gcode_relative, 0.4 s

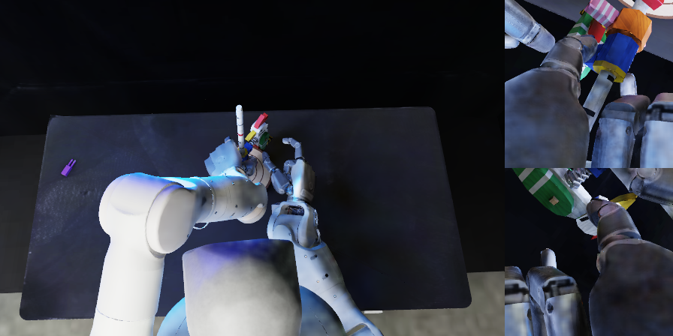R 533 -65 154, 79 55 -27, -57 82 1, 53, tips -53 -63 203, -51 -127 203, -26 -75 100, -5 -78 94, 13 -85 83. L 525 23 150, 41 -27 -87, 60 80 3, 39, tips -46 72 197, -45 119 198, -25 76 99, -4 79 94, 15 84 84. Camera 67 -8 1231, 36 0 -93, -1 -100 -1

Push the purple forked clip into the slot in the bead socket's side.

T1 G91 G1 X0.0 Y0.0 Z0.0 A0.0 B0.0 C0.0 S55.4
T2 G91 G1 X-5.9 Y10.7 Z13.5 A-0.4 B-0.1 C0.6 S41.6
